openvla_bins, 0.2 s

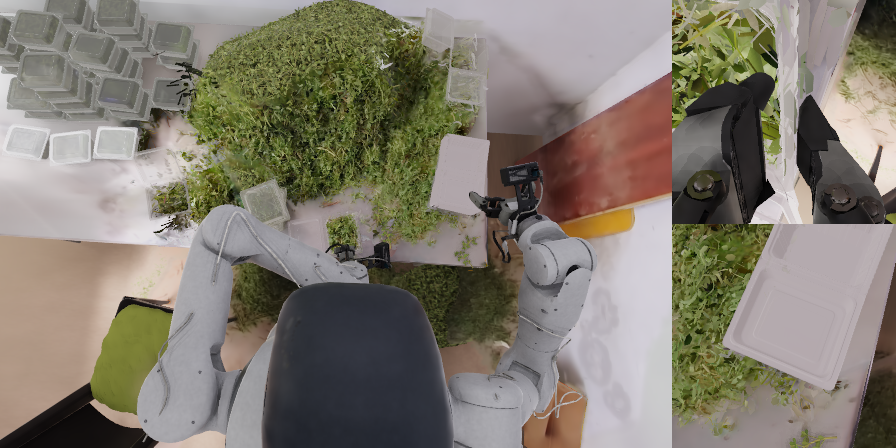R 378 -86 865, -16 -64 75, 98 -19 4, 121. L 25 90 1086, -5 -24 97, 12 96 25, 9. Camera 1135, -1 -19 -98

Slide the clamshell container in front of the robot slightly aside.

128 128 128 128 128 128 255 135 134 127 127 125 114 9
